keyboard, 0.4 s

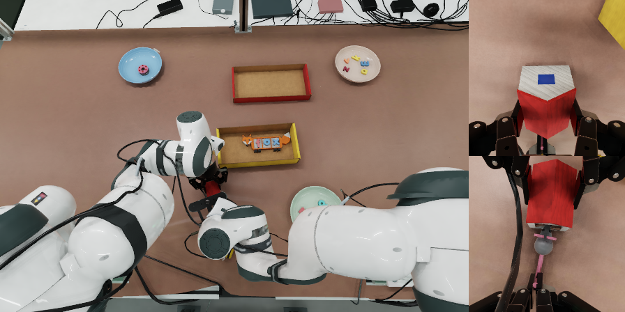R -82 917 80, -9 96 26, 94 -1 34, 6. L -101 902 183, 9 93 -37, 97 0 25, 52. Camera 938, -2 94 33, 100 2 0

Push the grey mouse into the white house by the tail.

R> s1 x6 L> x40
